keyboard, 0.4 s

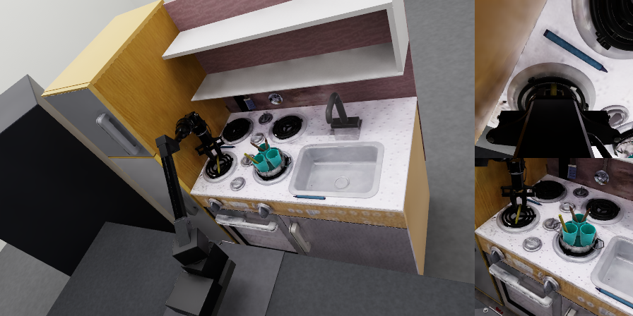R -436 721 833, 3 98 -21, 99 0 15, 22. Camera 749, -31 64 70, 90 44 0

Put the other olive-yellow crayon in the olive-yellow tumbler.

> f2 x22
